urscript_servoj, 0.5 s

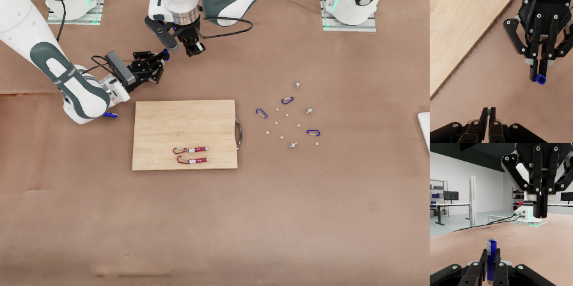R joints 2 43 17 -125 64 95 -164, 256 -147 86, -63 77 1, 77 63 -1, 13. L joints -39 28 -29 -102 16 124 -26, 280 -56 146, 0 1 -100, -76 -65 0, 7. Camera 872 23 1030, -32 0 -95, -1 100 0
servoj([0.0383, 0.7462, 0.2940, -2.1869, 1.1085, 1.6649, -2.8628]) # right
rq_move(218) # right
servoj([-0.6732, 0.4944, -0.5124, -1.7840, 0.2816, 2.1722, -0.4611]) # left
rq_move(234) # left

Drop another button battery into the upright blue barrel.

rq_move(255) # right
servoj([-0.7975, 0.6688, -0.5110, -1.4890, 0.3185, 2.0120, -0.5173]) # left
rq_move(255) # left
